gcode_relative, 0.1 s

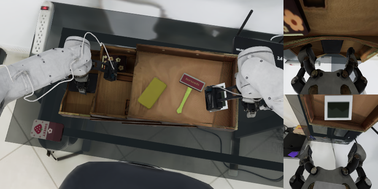R 434 -291 255, 5 -25 -97, 97 22 0, 120. L 463 253 55, 1 7 -100, -100 -8 -1, 102. Camera 191 -9 1068, 24 4 -97, 16 -99 0

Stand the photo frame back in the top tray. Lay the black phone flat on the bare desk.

T1 G91 G1 X-2.3 Y-4.3 Z1.4 A0.2 B0.0 C0.0 S120.2
T2 G91 G1 X-0.2 Y0.8 Z-1.3 A-0.8 B0.0 C0.2 S104.1
